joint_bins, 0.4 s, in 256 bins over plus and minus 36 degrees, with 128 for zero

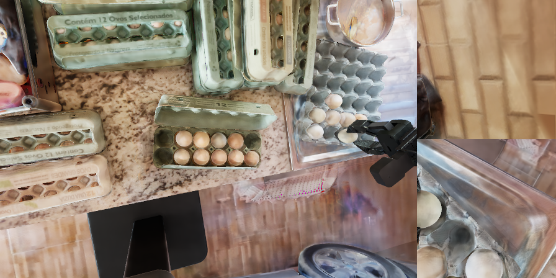R joints 89 -71 -75 -82 25 -52 55, 203 -647 86, 3 -4 -100, 87 50 0, 38. L joints -3 11 29 -147 -4 70 -52, 488 322 287, 92 -30 -25, -31 -95 -1, 95. Camera 307 -89 694, -7 -22 -97, -14 -96 23

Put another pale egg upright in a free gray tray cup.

128 126 132 129 131 131 122 82 128 128 128 128 128 128 128 255
